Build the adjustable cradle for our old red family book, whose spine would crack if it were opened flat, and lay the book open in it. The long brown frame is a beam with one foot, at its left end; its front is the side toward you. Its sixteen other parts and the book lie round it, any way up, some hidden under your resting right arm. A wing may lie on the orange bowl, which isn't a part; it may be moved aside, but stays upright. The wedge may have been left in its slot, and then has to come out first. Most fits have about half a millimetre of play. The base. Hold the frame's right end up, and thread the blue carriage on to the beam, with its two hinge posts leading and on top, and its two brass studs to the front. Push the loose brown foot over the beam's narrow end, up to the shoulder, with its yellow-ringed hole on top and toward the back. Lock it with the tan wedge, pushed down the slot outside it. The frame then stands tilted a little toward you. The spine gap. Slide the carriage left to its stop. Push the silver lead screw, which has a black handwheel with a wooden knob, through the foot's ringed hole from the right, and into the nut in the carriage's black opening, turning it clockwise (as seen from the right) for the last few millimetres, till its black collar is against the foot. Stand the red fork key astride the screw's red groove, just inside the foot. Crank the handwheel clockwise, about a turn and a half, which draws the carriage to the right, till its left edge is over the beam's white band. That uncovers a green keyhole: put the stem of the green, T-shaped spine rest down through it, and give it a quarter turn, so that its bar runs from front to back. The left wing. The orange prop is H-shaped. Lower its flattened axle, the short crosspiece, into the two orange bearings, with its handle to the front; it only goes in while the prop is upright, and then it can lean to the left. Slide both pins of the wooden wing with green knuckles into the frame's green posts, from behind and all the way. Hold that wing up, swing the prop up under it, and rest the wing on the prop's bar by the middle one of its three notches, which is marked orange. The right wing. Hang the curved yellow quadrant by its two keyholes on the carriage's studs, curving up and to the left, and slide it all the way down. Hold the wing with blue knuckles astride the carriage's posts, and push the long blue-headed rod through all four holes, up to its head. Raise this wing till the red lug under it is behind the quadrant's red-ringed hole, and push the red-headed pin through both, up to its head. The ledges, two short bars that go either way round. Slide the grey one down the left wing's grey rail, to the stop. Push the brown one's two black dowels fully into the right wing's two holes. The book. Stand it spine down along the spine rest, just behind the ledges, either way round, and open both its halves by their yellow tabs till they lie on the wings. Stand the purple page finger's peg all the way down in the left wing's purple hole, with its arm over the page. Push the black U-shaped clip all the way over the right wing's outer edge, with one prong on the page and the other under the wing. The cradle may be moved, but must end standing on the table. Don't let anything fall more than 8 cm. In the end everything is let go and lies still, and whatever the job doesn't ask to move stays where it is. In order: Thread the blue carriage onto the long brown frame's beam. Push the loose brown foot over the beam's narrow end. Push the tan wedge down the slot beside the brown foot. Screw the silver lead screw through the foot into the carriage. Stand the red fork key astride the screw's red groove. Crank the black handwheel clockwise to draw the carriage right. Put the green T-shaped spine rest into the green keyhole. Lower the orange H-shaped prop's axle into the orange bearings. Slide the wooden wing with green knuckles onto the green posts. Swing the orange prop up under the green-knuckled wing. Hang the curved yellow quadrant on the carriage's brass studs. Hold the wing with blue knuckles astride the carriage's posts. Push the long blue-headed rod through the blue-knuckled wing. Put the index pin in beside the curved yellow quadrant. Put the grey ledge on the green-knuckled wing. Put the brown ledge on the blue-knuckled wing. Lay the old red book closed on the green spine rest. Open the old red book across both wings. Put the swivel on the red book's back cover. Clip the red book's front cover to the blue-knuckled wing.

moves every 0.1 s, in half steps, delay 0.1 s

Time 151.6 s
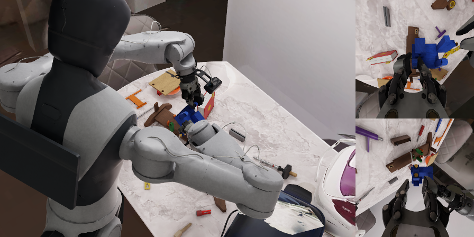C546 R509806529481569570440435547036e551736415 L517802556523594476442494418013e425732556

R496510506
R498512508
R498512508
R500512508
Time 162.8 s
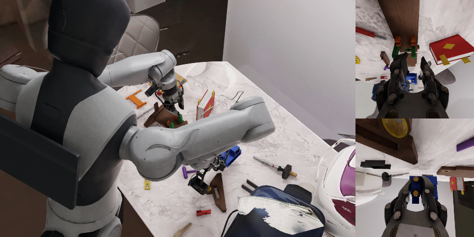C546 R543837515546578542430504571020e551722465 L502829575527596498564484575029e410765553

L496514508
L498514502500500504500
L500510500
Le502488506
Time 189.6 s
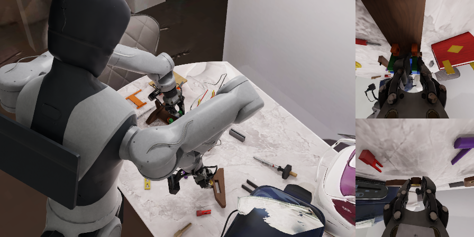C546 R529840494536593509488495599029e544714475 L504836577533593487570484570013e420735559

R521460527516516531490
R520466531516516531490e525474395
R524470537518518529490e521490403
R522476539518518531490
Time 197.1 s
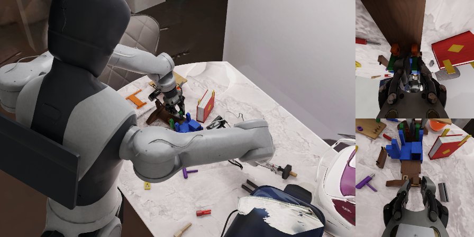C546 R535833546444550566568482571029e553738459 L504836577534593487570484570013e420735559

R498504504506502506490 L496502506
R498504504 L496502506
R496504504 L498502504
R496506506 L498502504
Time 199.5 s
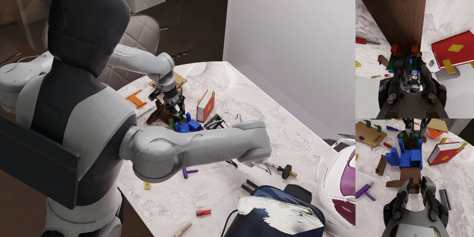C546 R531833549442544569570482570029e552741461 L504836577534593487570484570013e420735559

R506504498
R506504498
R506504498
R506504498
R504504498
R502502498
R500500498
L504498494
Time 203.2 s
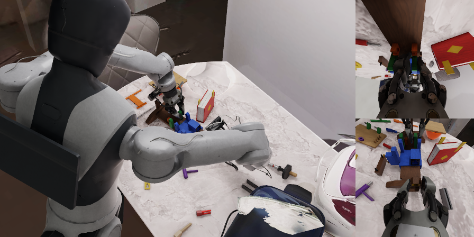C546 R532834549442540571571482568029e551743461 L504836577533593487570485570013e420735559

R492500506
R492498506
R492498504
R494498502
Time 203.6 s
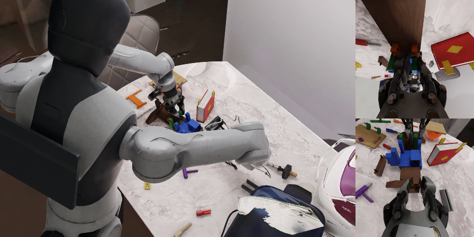C546 R531834550442540571571482568029e551743461 L504836578533593487570484570013e420735559

R494498502
R494498502
R494498502
R494498500
R496498500
hold
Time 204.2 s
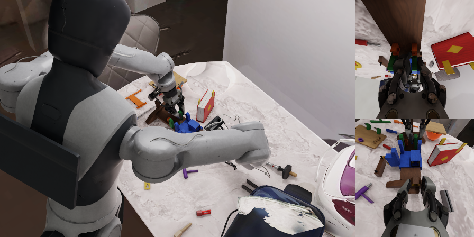C546 R531834550442540571571482568029e551743461 L504836577533593487570485570013e420735559

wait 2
R496498502502502502490
R494498502504502504490
R492498504
R490498507
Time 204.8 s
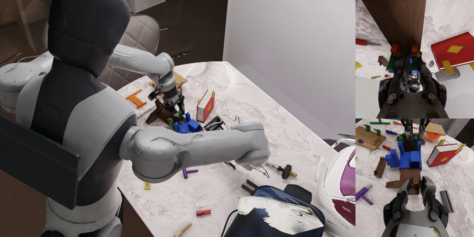C546 R530834550442539572572482567029e551744462 L504836577533593487570484570013e420735559

R490498509
R488500509
R490500507
R492500504
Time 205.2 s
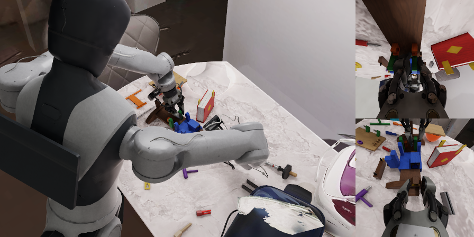C546 R529834551442538572572482567029e551744462 L504836578533594488570484570013e420735559

R494498502 L502500496
R494498502 L502500496
R496498502 L502498496
R496498502 L502498496
R496498502 L502500496
R496498502 L502500496
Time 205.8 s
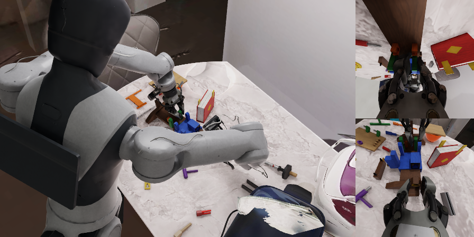C546 R529834551442538572572482567029e551744462 L504836578533594488570484570013e420735559

R496498502 L502500496
R496498502 L502500496
R496498502 L502500496
R496498502 L502500496
R496498502 L502500496
R498504502500500504490 L502504498
R500508502 L504508500496500502490
R500510500498500502490 L504510498
R502510500496500502490 L504510498498500502490
R502510500 L502510498
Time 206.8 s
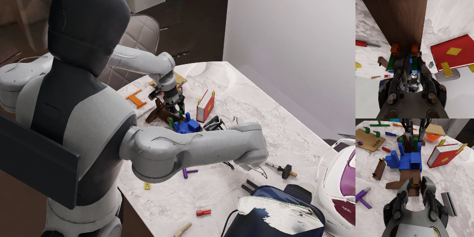C546 R529835552442537572572484567029e550746463 L504837579532594487570486570013e422737558

R500508500 L500508498
R498504498 L498506496
R498504498 L498506496
R498504498 L498506496
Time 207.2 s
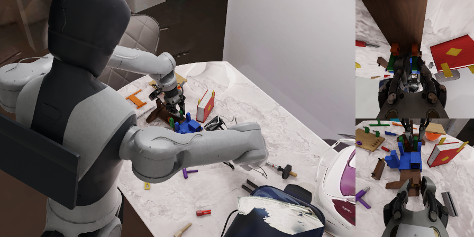C546 R530836552441537572573485567029e550747464 L504837579532594486570486570013e423738557

R498504498 L498506496
R498504498 L498506496
R498504498 L498506496
R498504498 L498506496
R498504498 L498506496
R498504498 L498506496
R498502498 L498506496
R498502498 L498506496
R498504498 L498506496
R498502498500500502517 L500502498500500500518
R500500500500500502517 L500500500500500500518
R500500500500500500515 L498502500500500500514
R508504496 L492506504
R510506495 L490506505
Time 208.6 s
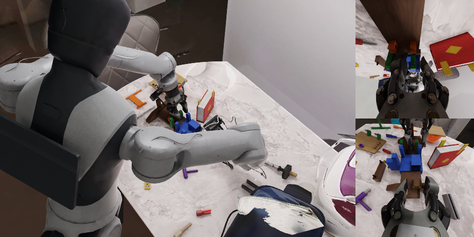C546 R528835553440536572572486567045e550747464 L506837578534593486569485570029e423738557

R510506495 L488506505
R510506495 L488508503
R510506495 L488508503
R510506495 L490508503
R510506495 L488508503
R510506495 L488508503
R508504496 L488508503
R506502498 L490506505
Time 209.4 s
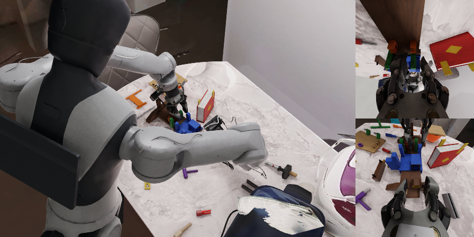C546 R529835552441536572573485567045e550747464 L506837578534593486569485570029e423738557

R504502498 L490506505
R504502498 L492506504
R504502498 L492506502
R502502498 L492506500
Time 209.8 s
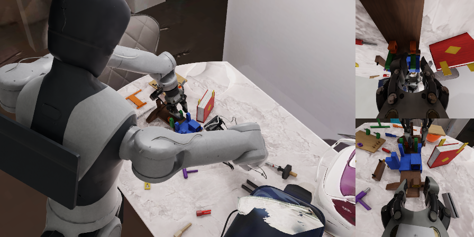C546 R529835552441536572573485567045e550747464 L506837579534593486569485571029e423738557

R502502498 L492506500
R504502498 L492506502
L492506502
L492506502
L492506502
L492506502
L492506502
L492506502
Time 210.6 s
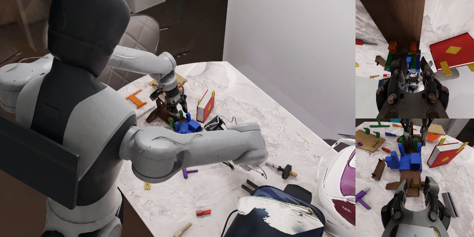C546 R529835552441537572573485567045e550747464 L506837578533593486569486570029e423738557

L494504500
L496504500
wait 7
R506496492
R511492485
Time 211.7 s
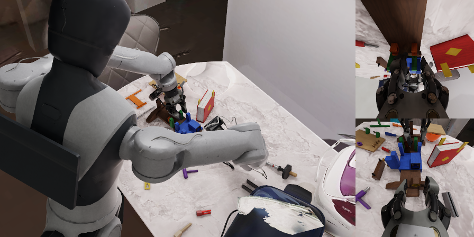C546 R530835552441537572573485567045e550747463 L505837579533594486570486570029e423738557

R511490485
R507492490
R505492490
R505492490
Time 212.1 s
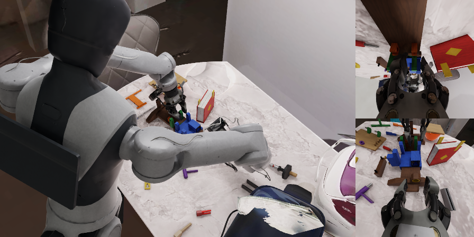C546 R532834549441537572573485567045e551745461 L505837579533594486570486570029e423738557

R507492490
R506494492
R502496496
hold
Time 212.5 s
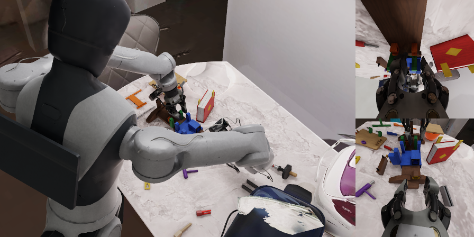C546 R534833547441537572573485567045e552744460 L505837579533594486570486570029e423738557

hold
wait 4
R493492472497486490479 L496486502
R483484443497474482479 L492474506
R494484462499484486487 L494476508
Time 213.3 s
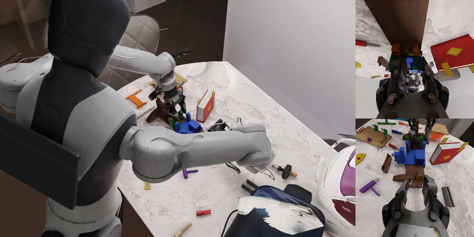C546 R531832543437540567567483573032e552742458 L504836579532594486570487570029e422737558

R494488460499484486500 L481468515
R487490443497474480500 L463456522
R494490462497484486500 L475462523
R494490468499486488500 L471472524
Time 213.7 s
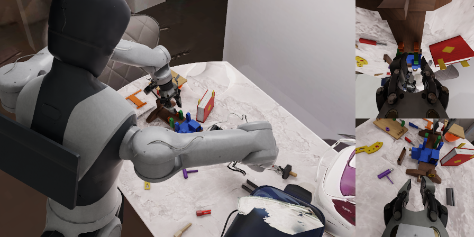C546 R529831532433549556552478582025e554735454 L499830582532594486570486570030e416730563

R487496449497476482500 L455474524
R492496458497482486500e504482470 L458476532
R490492458499480484500e504482466 L483486515
R485496443499474480500 L498496500
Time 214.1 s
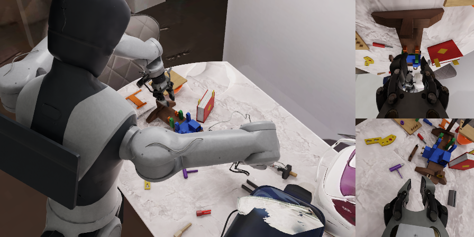C546 R527830523431558544537475589025e555730449 L492826587532594486570486570030e410726566

R490494464499484488500
R492498462497484488500
R487502443497474480500 Le508488496
R490500462499484488500 Le510488495
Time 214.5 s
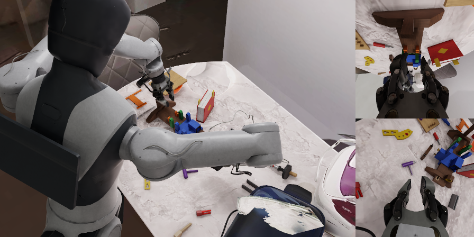C546 R524830512432566532518473595025e556725445 L492826587533594486570486570030e410725566

R490498462499482488500
R487504441497472480500
R488500463497484488500 L502498498
R488498465499484488500e498492470 L502496498
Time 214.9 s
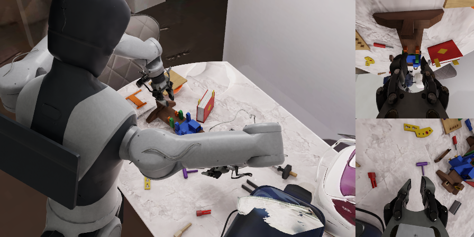C546 R522831502436574520500474597025e555721440 L491826587532594486570486570030e411724566

R487504443497474478500e498488462
R486500463499484488500
R486498465499482488500
R487506445497474480500
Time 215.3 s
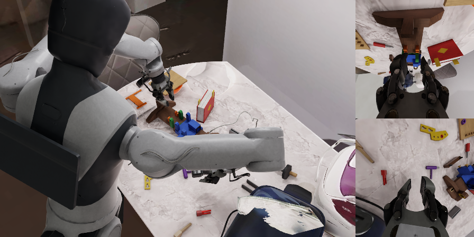C546 R520832493442581510484477596025e555719435 L492826587532594486570486570030e411724566

R486500463499484488500
R486502463499482488500
R487508445497472480500 Le508494496
R486504461497482488500 Le508494496
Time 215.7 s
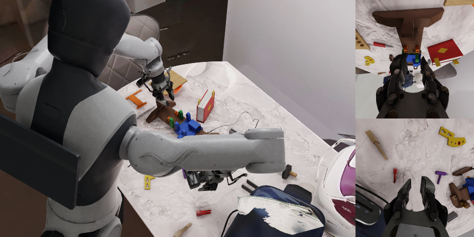C546 R517833483452587499465481592025e554716432 L492826587533594486570486570030e411723566

R488504461497482488500
R489512442497474480500
R484506459497482488500
R486510461497482488500
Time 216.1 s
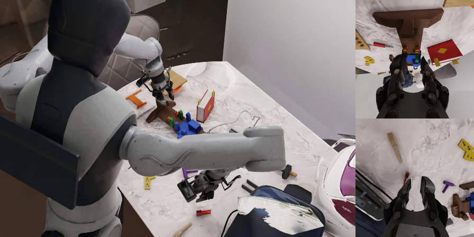C546 R515835473462592491450488586025e554714432 L492826587532594486570486570030e412723565

R491518448497474480500
R484512455495480488500
R484512463498484492500
R492518464497484488500
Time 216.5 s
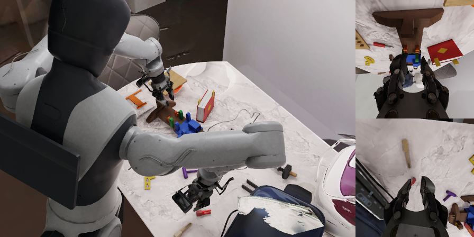C546 R513837465473595485438495578025e554713433 L492826587532594486570486570030e412723565

R488516463496486492500
R489512473498488494500
R493510480500492494500
R493512486
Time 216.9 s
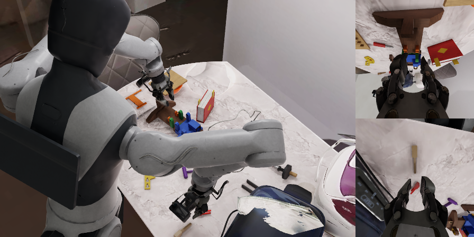C546 R512840459481596482431500572025e554714436 L492826587532594486570486570030e412723565

R496514492e501504520
R498514496e501504524
R502514496
R500514496
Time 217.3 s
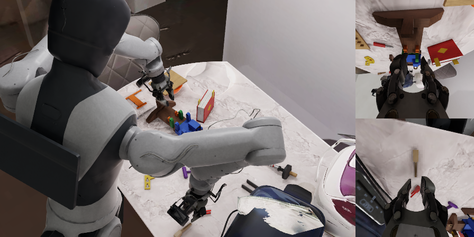C546 R510842457481596481430500572025e554715438 L492826587532594486570486570030e412723565

R498514498
R500510500500498498500
R502506502
R502502502
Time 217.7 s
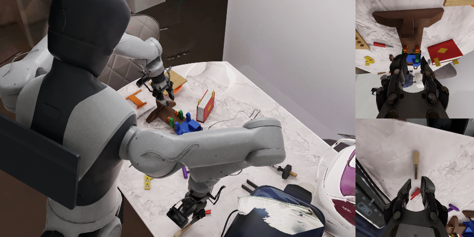C546 R510844457482596481430501571025e555717439 L492826587532594486570486570030e412723565

R504502502
hold
hold
hold
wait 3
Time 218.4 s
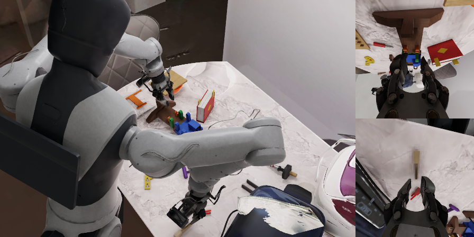C546 R510844457482597481429501571025e555717440 L492826587532594486570486570030e412723565

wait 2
R498512498
R496520498
R496518496
R496514496
R496514496
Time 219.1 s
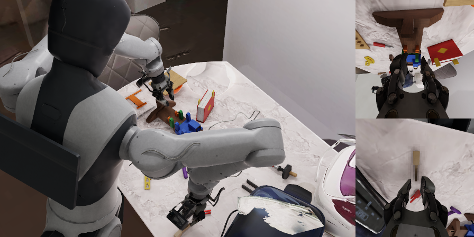C546 R510848457483597481429501571025e555720441 L492826587532594486570486570030e412723565

R496514496
R498512496
R498512496
R498512498
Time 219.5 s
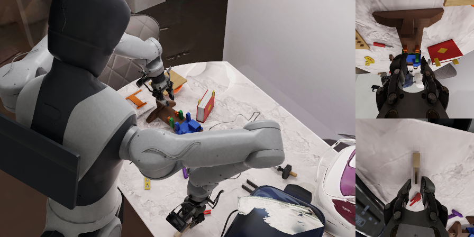C546 R509850456482597481429501571025e556722442 L492826587532594486570486570030e412723565

R498506498
hold
hold
hold
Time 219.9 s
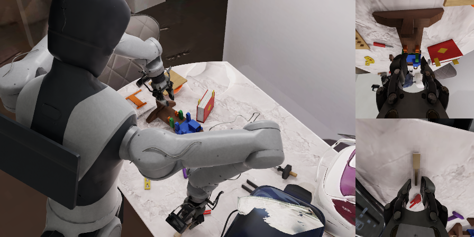C546 R509851456482597481429501571025e556723442 L492826587532594486570486570030e412723565

R498500500500502500475
R498500500500502500475
R498500498500500502487
R500500498500500502494
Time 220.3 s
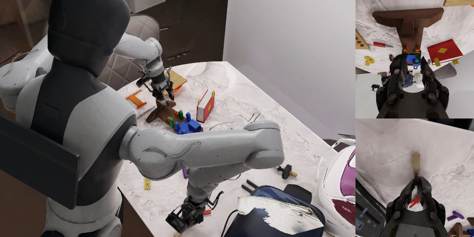C546 R509851456482597481430501571006e556723442 L492826587532594486570486570030e412723565

R500500498498500500494
R502500500500500500494
hold
hold
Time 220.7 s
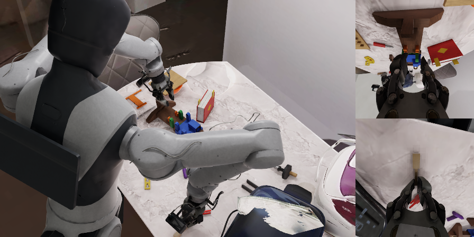C546 R509851456482597481430500571006e556723442 L492826587532594486570486570030e412722565

hold
hold
R498474502498502500494 L503466472499496488500
R496450504 L503432446497492474500
R484450533496512504494 L499424440495494474500
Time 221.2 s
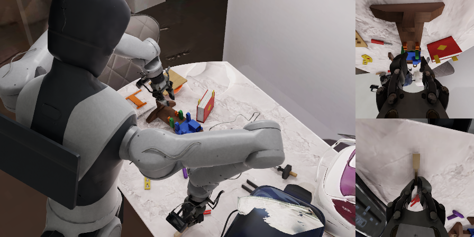C546 R509848456482596480430501571006e556721442 L492822583539591487567481572030e408719567

R475460553492520508494 L499434448495496478500e425472518
R473468567495520510494e498490530 L501442452495496480500e431488516
R481474565497520512494e496486536 L504442456495494480500
R490476569499518512494 L502442454497494480500
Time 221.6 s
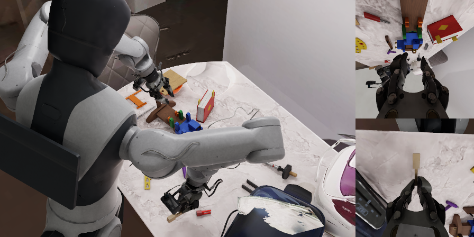C546 R504840465472594478441501581006e555718443 L493809573554583487560473576030e393712570

R494476572499518512494 L502442456497494480500
R496486546500510508494 L498464470497498488500e460506506
R498488544503512510494 L503472474497498490500e466514506
R493482558501518516494 L508470468497496486500
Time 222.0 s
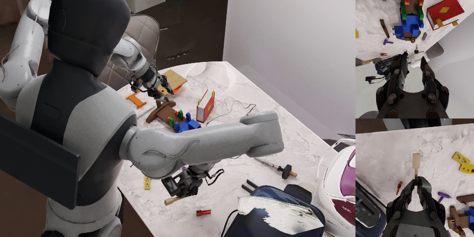C546 R502836477462591482451497587006e555717447 L493799566563576488554468578030e385710571

R498480572503520516494e497496524 L510468459497496484500
R498482570505518518494e497500524 L513490473497498490500
R500482570505518518494 L517512487
R499484564503516516494 L518520495
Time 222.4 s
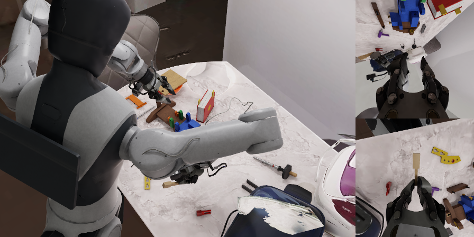C546 R501832490448585490465489593006e554717449 L496796560570571488549465580030e382711572

R497484564505516518494 L510510499e504522504
R496482568507520522494 L504502502e496518504
R499486556505516518494
R499486556505516518494
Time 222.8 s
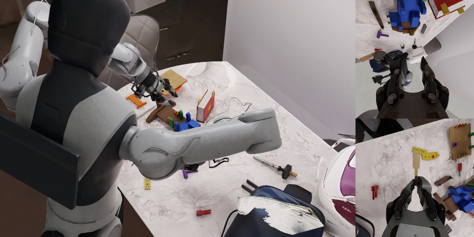C546 R501828504436577501479482596006e554720452 L498797560570571488549465580030e383714572

R497482564507518524494
R499488552507514518494
R501490552505514518494
R497484564507518524494e501536510
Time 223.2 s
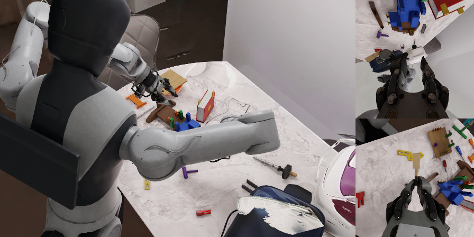C546 R501825515427567512494476597006e554724454 L498797560570571488549465580030e383714572

R501490552507514518494e500532506
R501490550507516520494
R501486564509518524494
R501490552507514518494 Le494512502
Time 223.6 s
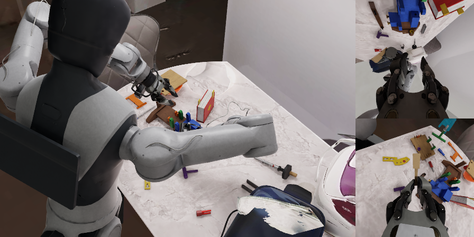C546 R501821528420554525510470595006e554729456 L498797560570571488549465580030e383715572

R501492552507514516494 Le494512502
R503486564509516522494
R503490554507514518494
R503492554507514518494
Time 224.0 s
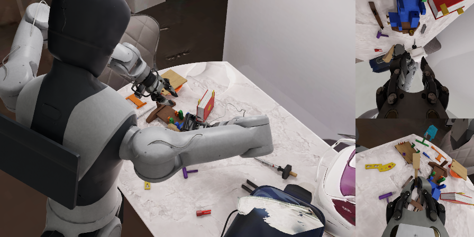C546 R502818540417541538525467591006e553735461 L498797560570571488549465580030e382716572

R503488562509514520494
R505492560509514518494
R500496532505508510494e492528508
R499498524504506508494
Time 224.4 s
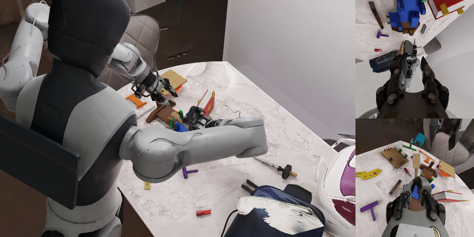C546 R504816551417529548538466586006e551741465 L498797560570571488549465580030e382716572

R504494530505508510494
R502496530505506510494
R497496526504504508494
R499498522502504506494
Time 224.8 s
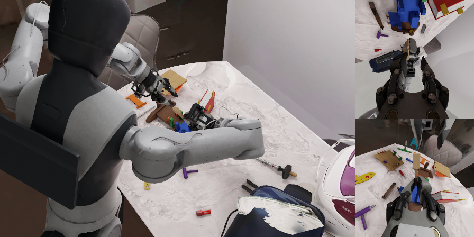C546 R505815556418523552544465583006e549745466 L498797560570571488549465580030e382716572

R499496516502504506494
R497496514502504506494
R497498514
R497498514502502504494
